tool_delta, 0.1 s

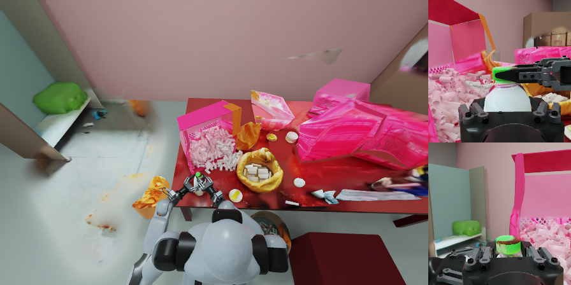R -82 1052 547, -59 3 81, 81 0 59, 42. L -79 1098 546, 71 6 70, 70 0 -71, 77. Camera 1294, 2 78 62, 100 -2 0

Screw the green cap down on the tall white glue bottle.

R500499499497500500526 L500500500500500500494
